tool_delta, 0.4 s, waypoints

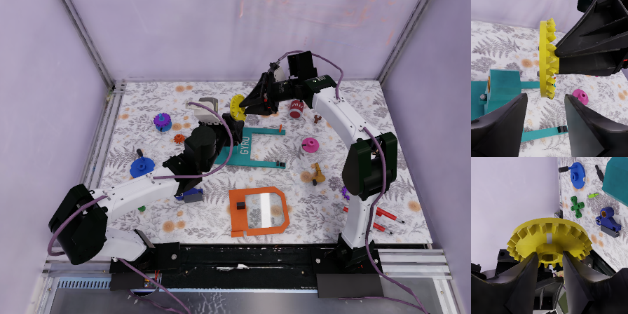R 20 688 587, -89 41 17, 41 91 -8, 28. L -14 700 537, 36 9 93, 86 -41 -29, 39. Camera 965, -1 86 51, 100 1 0

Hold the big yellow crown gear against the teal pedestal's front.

R500500500500500500472 L513501504500503500499
